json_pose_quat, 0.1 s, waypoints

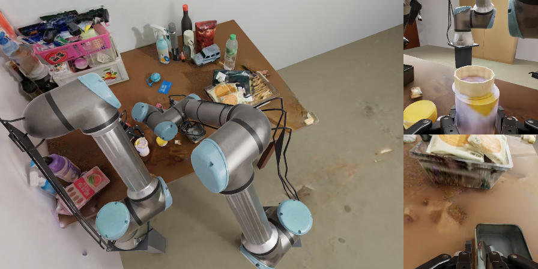R 469 59 54, 27 -59 -76, -85 -52 10, 18. L 353 279 43, -55 -75 -37, -81 59 0, 52. Camera -152 8 1055, 49 -1 -87, -2 -100 0
{"right": {"position": [0.469, 0.059, 0.054], "rotation": [0.209, 0.828, -0.443, 0.272], "gripper": 0.018}, "left": {"position": [0.353, 0.279, 0.043], "rotation": [0.500, 0.376, -0.738, 0.254], "gripper": 0.052}}

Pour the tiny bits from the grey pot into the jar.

{"right": {"position": [0.471, 0.053, 0.048], "rotation": [0.210, 0.827, -0.444, 0.275]}, "left": {"position": [0.354, 0.280, 0.044], "rotation": [0.498, 0.377, -0.739, 0.253], "gripper": 0.013}}
